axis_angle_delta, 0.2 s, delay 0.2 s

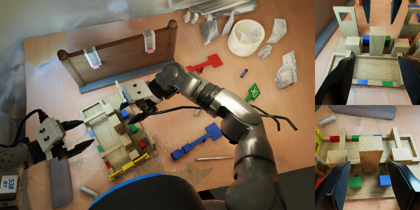R 297 -16 89, -11 84 -53, 99 10 -3, 43. L 289 96 113, 16 -87 -47, -98 -18 2, 52. Camera 90 -14 687, 32 -14 -94, -40 -92 0

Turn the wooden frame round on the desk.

right position: -4.6 -2.4 3.7; rotation: 0.21 -0.12 -0.97 7.9; gripper: 4.5
left position: 0.1 -4.6 -2.7; rotation: -0.51 -0.04 -0.86 3.6; gripper: 5.2
